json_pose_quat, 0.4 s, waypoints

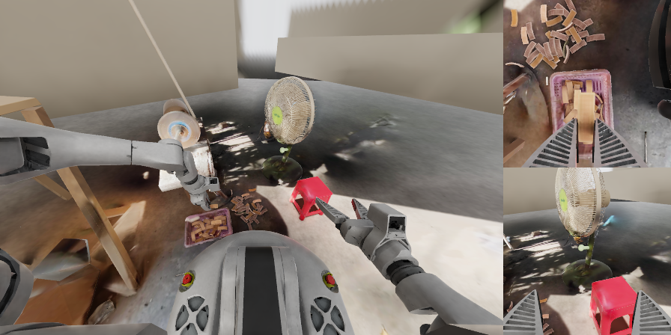R 341 -275 554, 93 -2 -38, -3 -100 -1, 119. L 455 248 339, 12 -6 -99, -97 -22 -10, 19. Base. Camera 46 25 979, 75 0 -67, 0 -100 0
{"right": {"position": [0.341, -0.275, 0.554], "rotation": [0.001, 0.829, -0.015, 0.558], "gripper": 0.119}, "left": {"position": [0.455, 0.248, 0.339], "rotation": [0.014, -0.777, 0.626, -0.064], "gripper": 0.019}, "base": [0.000, 0.000, 0.000]}

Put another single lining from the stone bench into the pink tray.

{"left": {"position": [0.450, 0.279, 0.198], "rotation": [0.084, -0.783, 0.613, -0.064], "gripper": 0.000}}
